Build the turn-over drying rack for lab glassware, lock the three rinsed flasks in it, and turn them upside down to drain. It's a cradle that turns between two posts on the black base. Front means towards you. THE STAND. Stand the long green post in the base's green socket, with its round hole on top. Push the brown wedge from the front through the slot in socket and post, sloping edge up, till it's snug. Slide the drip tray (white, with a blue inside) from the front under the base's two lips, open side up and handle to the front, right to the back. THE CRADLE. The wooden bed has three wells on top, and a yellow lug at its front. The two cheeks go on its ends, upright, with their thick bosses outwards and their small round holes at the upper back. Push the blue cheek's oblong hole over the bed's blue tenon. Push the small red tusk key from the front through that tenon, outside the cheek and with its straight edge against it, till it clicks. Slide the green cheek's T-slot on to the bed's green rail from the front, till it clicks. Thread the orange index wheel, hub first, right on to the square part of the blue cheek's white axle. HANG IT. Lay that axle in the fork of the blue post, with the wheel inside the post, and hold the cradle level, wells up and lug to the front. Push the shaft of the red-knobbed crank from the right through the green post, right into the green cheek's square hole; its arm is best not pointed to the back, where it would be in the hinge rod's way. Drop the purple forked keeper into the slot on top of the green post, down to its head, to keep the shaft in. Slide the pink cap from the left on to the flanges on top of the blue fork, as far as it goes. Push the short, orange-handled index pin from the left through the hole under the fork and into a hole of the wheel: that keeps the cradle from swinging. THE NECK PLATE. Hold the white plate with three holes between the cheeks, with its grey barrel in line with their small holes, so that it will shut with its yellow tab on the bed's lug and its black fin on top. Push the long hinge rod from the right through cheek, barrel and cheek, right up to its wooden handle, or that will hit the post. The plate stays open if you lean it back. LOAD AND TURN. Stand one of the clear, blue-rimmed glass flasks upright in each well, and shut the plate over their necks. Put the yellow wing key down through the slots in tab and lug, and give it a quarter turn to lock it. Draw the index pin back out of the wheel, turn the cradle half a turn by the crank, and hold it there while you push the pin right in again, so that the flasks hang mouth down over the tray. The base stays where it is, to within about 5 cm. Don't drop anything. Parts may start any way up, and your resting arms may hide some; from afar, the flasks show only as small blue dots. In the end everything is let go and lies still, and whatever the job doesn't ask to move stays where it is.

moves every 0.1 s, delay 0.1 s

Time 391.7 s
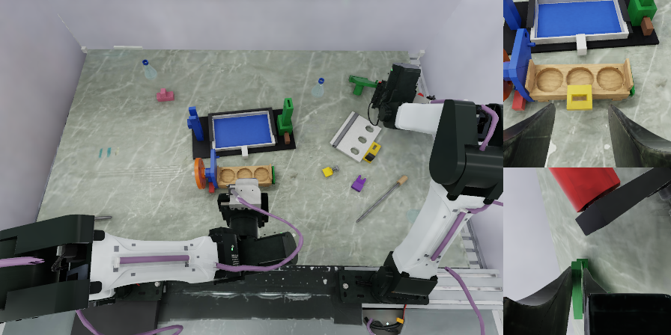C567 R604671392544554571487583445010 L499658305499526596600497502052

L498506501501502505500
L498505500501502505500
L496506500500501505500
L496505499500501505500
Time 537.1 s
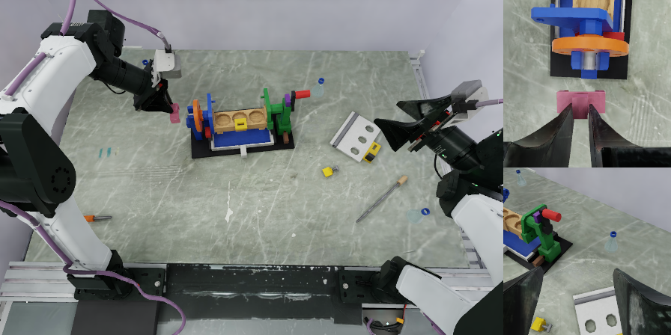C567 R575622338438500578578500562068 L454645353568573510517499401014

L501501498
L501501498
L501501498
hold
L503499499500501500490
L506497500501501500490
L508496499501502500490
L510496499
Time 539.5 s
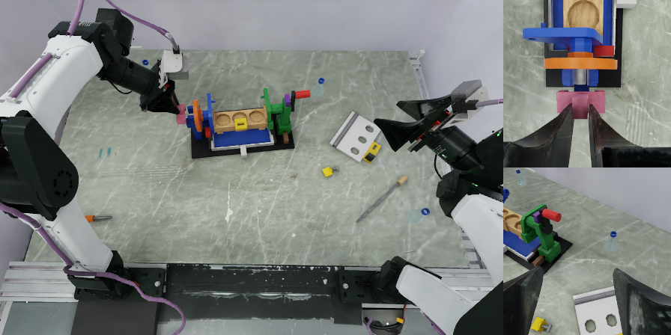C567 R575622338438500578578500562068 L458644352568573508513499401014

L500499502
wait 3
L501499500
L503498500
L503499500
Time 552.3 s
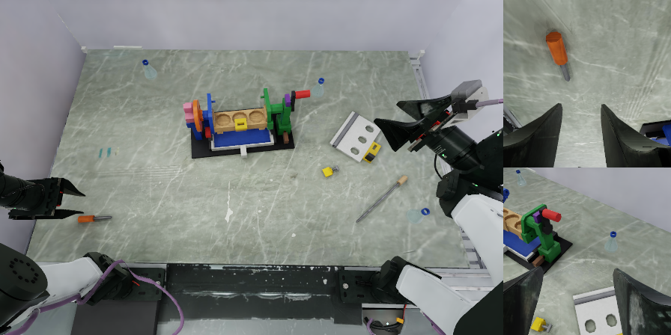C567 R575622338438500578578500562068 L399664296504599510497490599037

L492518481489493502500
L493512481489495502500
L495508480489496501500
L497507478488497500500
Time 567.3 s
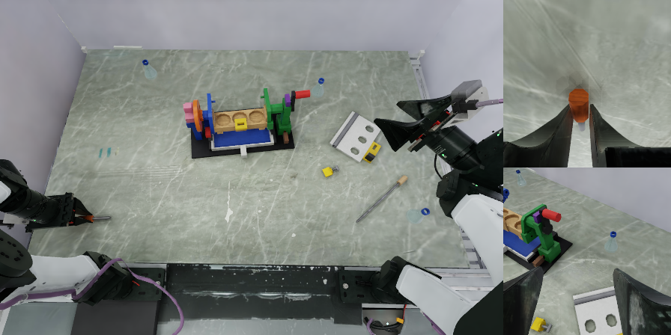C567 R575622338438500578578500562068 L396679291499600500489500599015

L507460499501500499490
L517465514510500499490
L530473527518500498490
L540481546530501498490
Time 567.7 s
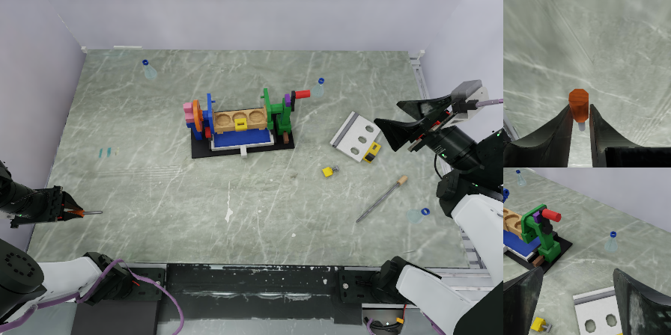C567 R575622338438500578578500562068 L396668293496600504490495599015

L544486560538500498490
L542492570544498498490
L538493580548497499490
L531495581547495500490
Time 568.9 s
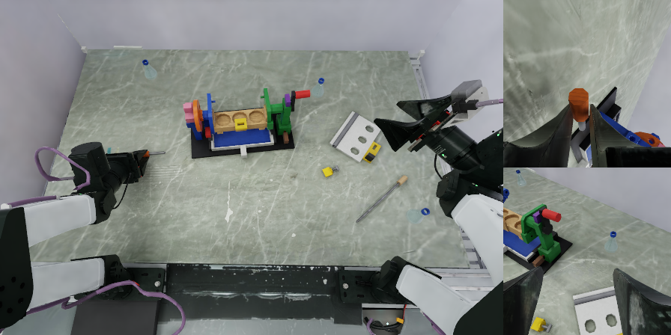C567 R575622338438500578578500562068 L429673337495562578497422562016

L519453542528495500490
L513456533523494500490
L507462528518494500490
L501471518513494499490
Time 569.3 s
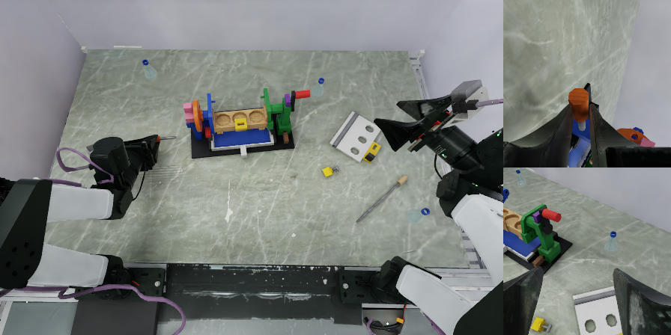C567 R575622338438500578578500562068 L436668346493548587498412548016

L499479511510496498490
L499482508508497498490
L501483507508499498490
L502483507508499498490
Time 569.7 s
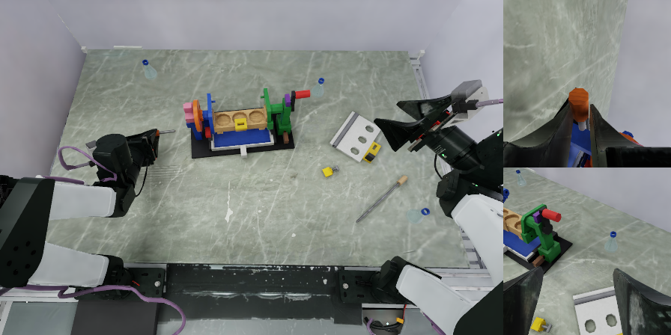C567 R575622338438500578578500562068 L436666348489545589497411545016

L502483507508499498490
L502483507508499498490
L502483507508500498490
L503483507508500498490
L503483507508500498490
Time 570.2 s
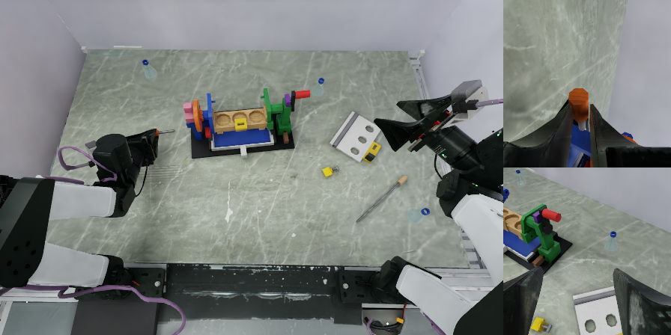C567 R575622338438500578578500562068 L435666348489545589497411545016

L503484507508500498490
L503484507508500498490
L503484507508500498490
L503483507508500498490
L503483507508500498490
L503484506507500498490
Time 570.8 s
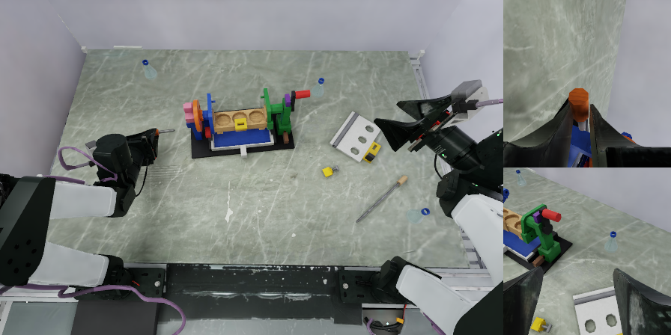C567 R575622338438500578578500562068 L435665349489544589497410544016

L503486505506500498490
L503487505506500498490
L503487505506500498490
L502487505506500498490
L502487505506500498490
L502487505506500498490
L502487504505500498490
L502488504505500499490
L502488504505500499490
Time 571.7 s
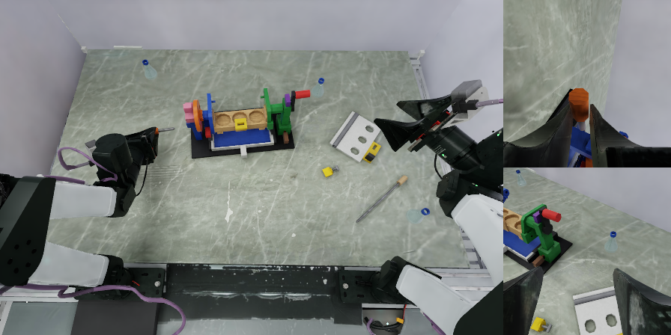C567 R575622338438500578578500562068 L435664349489543590496410543016

L502489504505500499490
L502489504505500499490
L502489504505500499490
L502490503504500499490
L502491503504500499490
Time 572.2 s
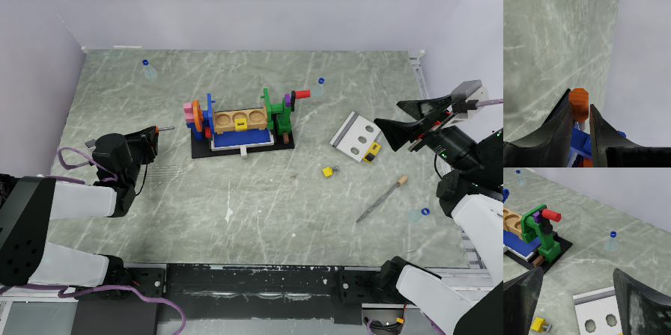C567 R575622338438500578578500562068 L435664349489542590496409542016

L502491503504500499490
L502491503504500499490
L502492503503500499490
L502492502503500499490
L501492502503500499490
L502492502503500499490
L501492502503500499490
L501492502503500500490
L502492502503500500490
L501492502503500499490
L502492502503500499490
L501492503503500499490
L501492503503500499490
L501492502503500499490
L501492502503500499490
L501492502503500499490
L501492502503500499490
L501492502503500500490
L501492502503500500490
L501492502503500500490
L505494503502502499490
L508496503501503498490
L512495504501505497490
L514495505501506497490
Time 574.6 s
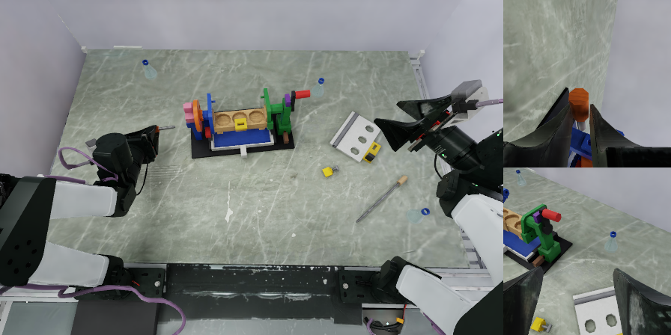C567 R575622338438500578578500562068 L436663350489541591496409541016

L512497503500505497490
L512499502499505497490
L512501502499505497490
L512501501498505497490
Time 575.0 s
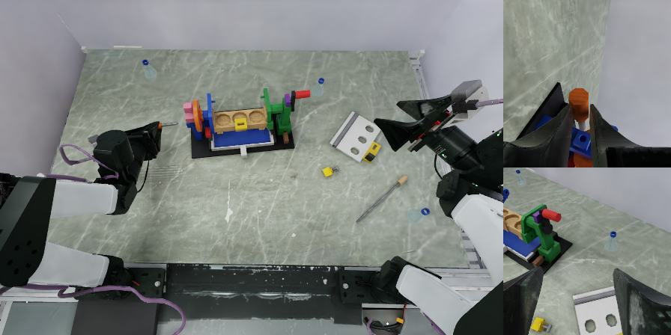C567 R575622338438500578578500562068 L439661351493539592495408539016

L513502501498506497490
L513503501498506497490
L512503501498505498490
L510505500497504498490
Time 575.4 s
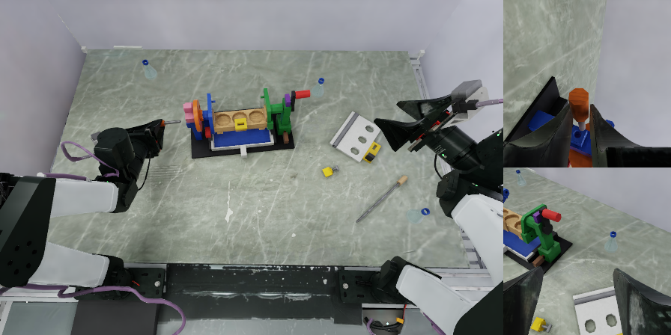C567 R575622338438500578578500562068 L441659352497539592494408538016

L507506499497503499490
L505508498497503499490
L504508497497502499490
L504508497497502499490
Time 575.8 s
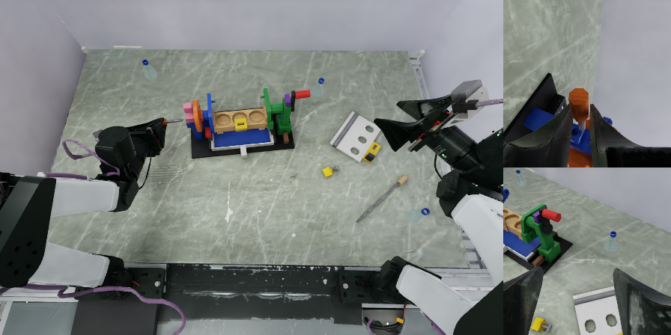C567 R575622338438500578578500562068 L442659353498538592494408538016

L503508497497502499490
L503508497497502500490
L503508497497502500490
L503508497497502500490
L503508497497502499490
L503508498497502499490
L503508498497502500490
L502508498497502500490
L502507498497501500490
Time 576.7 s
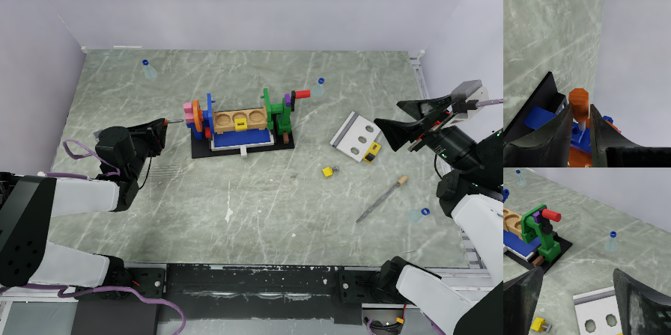C567 R575622338438500578578500562068 L443659353499539592494408538016

L502507498497501500490
L502507498497501500490
L502506498
L502505498
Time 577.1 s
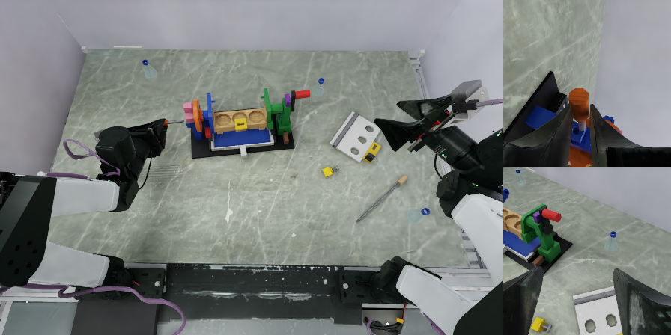C567 R575622338438500578578500562068 L443659352499539592494408539016

L502505499
L502505499
L502504499
L502504499
L502504499
L502504499
L502504499
L502504499
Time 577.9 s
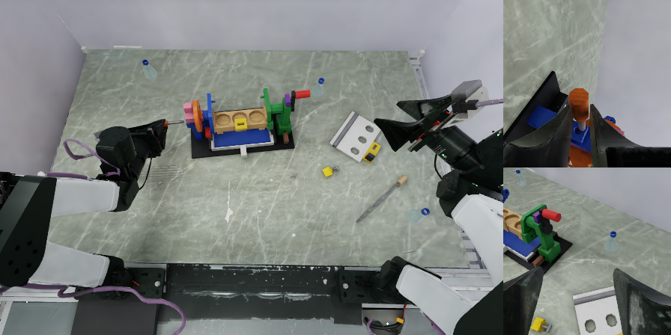C567 R575622338438500578578500562068 L443660352499540592494408540016

L501503499
L501503499
L501503499
L501503499
L502503499
L501502500
L501502500
L501502500
L501502500
L501502500
L501502500
L501502500
L501502499
L500502499
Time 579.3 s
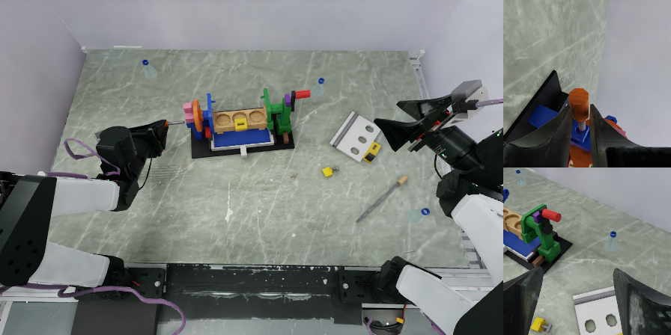C567 R575622338438500578578500562068 L443660352500541591494409541016

hold
hold
L501503499
L503506498498501500490
L502505498
L502502499
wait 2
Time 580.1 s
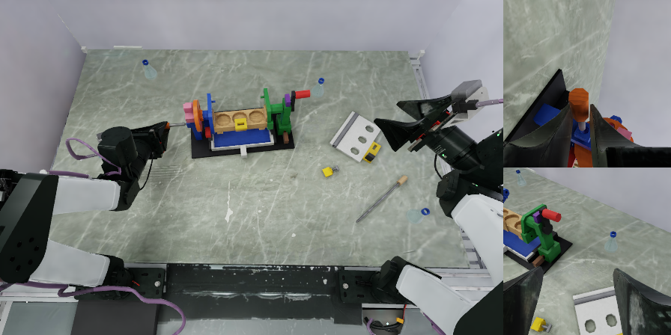C567 R575622338438500578578500562068 L444662352501542591494410542016

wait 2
L502498501
L503497501
L503497501
L501497501
L499498500
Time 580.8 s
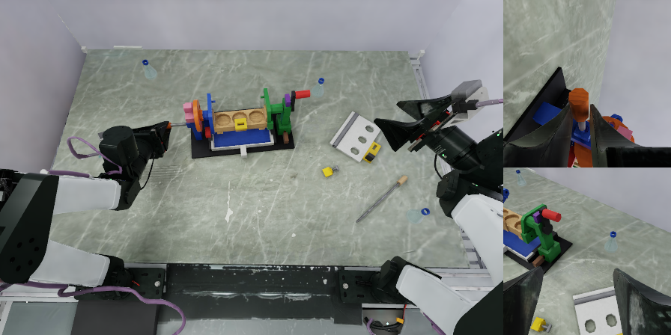C567 R575622338438500578578500562068 L445662352502543590495410543016

hold
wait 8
L501499500
L503500500
L504500500
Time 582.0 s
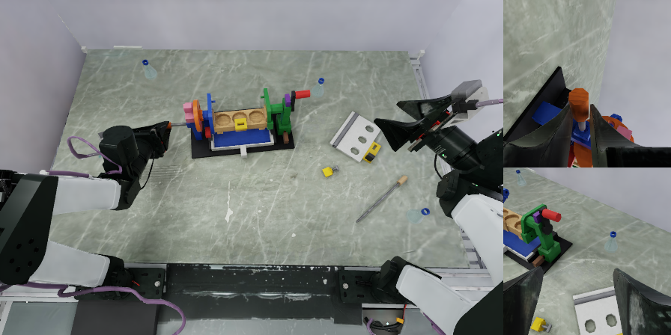C567 R575622338438500578578500562068 L445662352502543590495410543016

L505500500
L505500500500500501490
L506500501
L505500501
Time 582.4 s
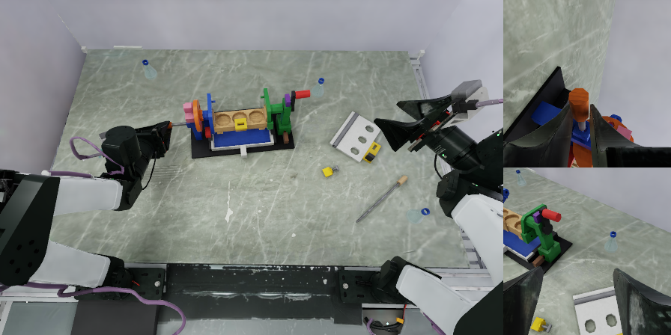C567 R575622338438500578578500562068 L445662352500543590494410543016

L504501500
L502502500
L502502500
L502502500
L502502500
L502502500
L502502500
L502502500
L502502500
L502502500
L505501501
L508501501
L510501502
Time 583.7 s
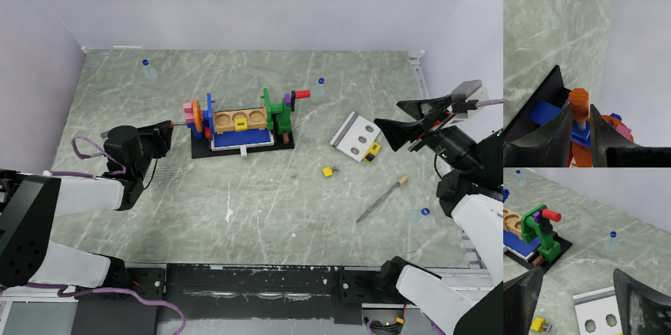C567 R575622338438500578578500562068 L446661352500542591495410542016

L511501502
L512501502
L512501502
L512501502
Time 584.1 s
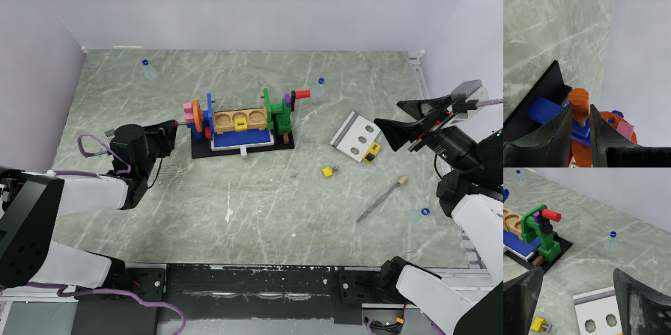C567 R575622338438500578578500562068 L449661353500542591497410542016

L512501502
L510501502
L510501502
L512501503
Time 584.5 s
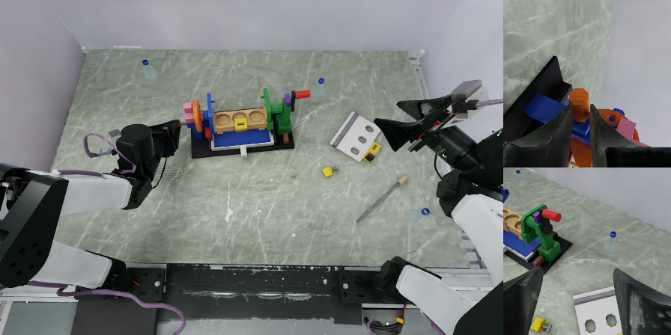C567 R575622338438500578578500562068 L451661353499543590496410543016

L512501503
L515501504
L517501504
L514501503
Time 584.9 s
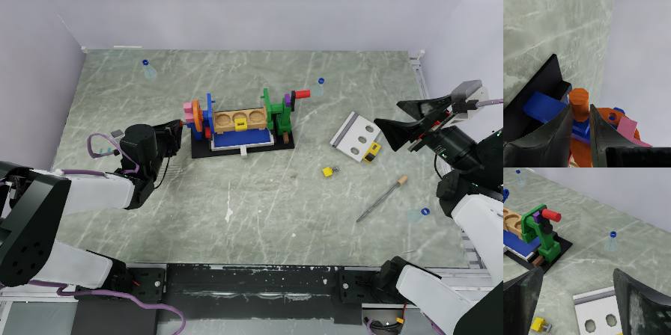C567 R575622338438500578578500562068 L453661353499543590496410543016

L507501502
L503501501
L503501501
L503501501
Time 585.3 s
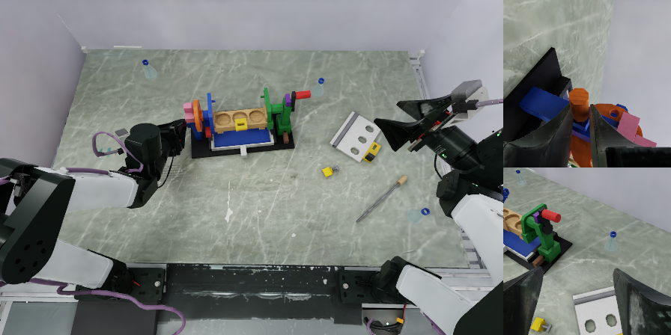C567 R575622338438500578578500562068 L455661353499543590496410543016

L503501501
L503501501
L503501501
L503501501
R503497500500499497492 L501500501
R505494501500498494492 L500499500500500500490
R510505499495497491486 L500499500500500500540
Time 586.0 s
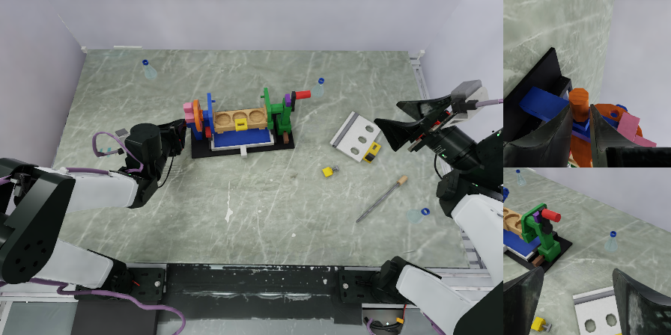C567 R575623338438501578578500562064 L455661353499543590496410543016

R513515498492495489491 L500499500500500500540
R515529493487494486486 L491501489499500501540
R514540489483492485491 L480502478498500501507
R515551485478490482486 L472500471
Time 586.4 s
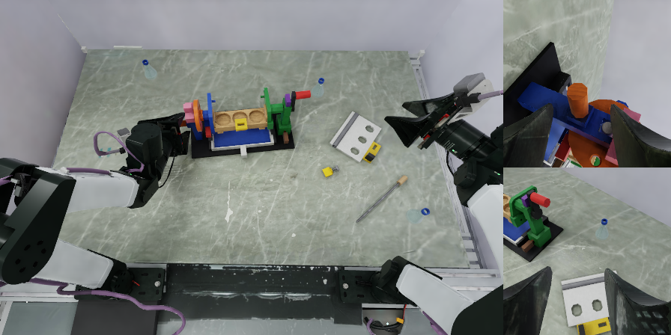C567 R580625339438512577577494563048 L457661353502543590496410543057

R516558481476488479491 L467498468498499502500
R514569478472486475488 L469493472500503506500
R512576475470483472493 L472494474500507509500
R509572480474484474495 L477482483505516518500
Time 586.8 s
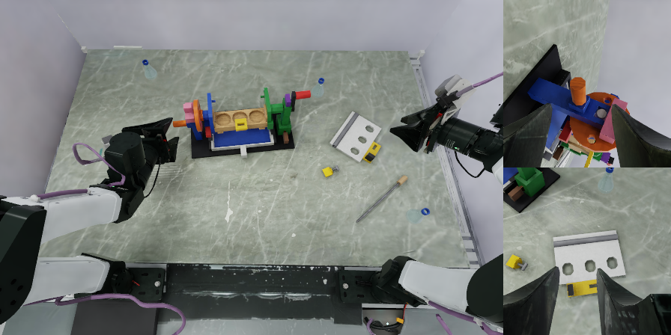C567 R587640338437541567571494570034 L449657346502541591495409541058

R508563488479486476500 L483470493511524525500
R498552489485489484500 L487468495515530533500
R492545490489493492500 L491468495518532538500
R491530493494497497500 L492466493522532541500
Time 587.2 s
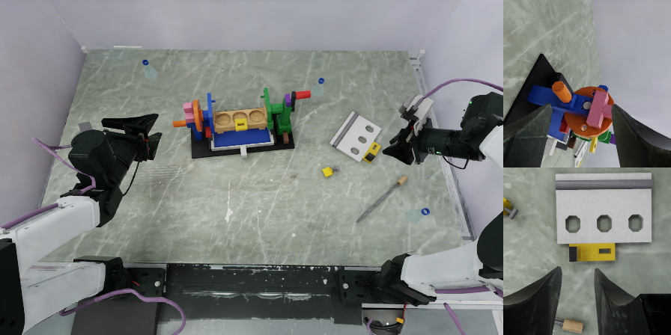C567 R589660335441566547561498579032 L442648345512532594519406529058

R493523495496499499500 L491465491526530543500
R495514497 L489466490528528544500
R496508499 L489467489529527545500
R494506497 L489466489531526545500
